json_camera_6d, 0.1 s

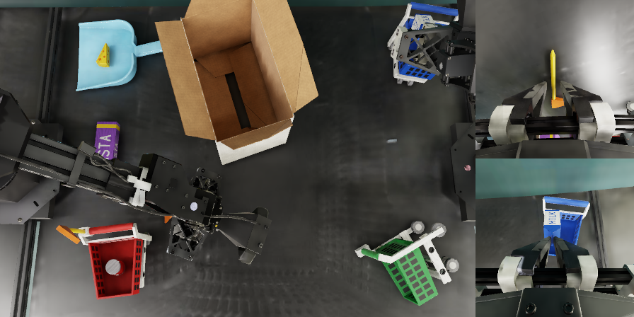R 321 -202 690, 7 -47 88, 100 9 -4, 2. L -84 109 783, -14 20 97, -32 92 -23, 19. Camera 802, -3 -24 -97
{"right": {"position": [0.321, -0.202, 0.690], "rotation": [0.061, -0.877, -0.476, 0.995, 0.089, -0.037], "gripper": 0.002}, "left": {"position": [-0.084, 0.109, 0.783], "rotation": [0.936, 0.346, 0.062, -0.324, 0.918, -0.231], "gripper": 0.019}}

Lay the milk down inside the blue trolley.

{"right": {"position": [0.328, -0.202, 0.711], "rotation": [0.047, -0.865, -0.500, 0.995, 0.085, -0.053], "gripper": 0.000}, "left": {"position": [-0.076, 0.115, 0.736], "rotation": [0.944, 0.328, 0.046, -0.308, 0.921, -0.239], "gripper": 0.024}}
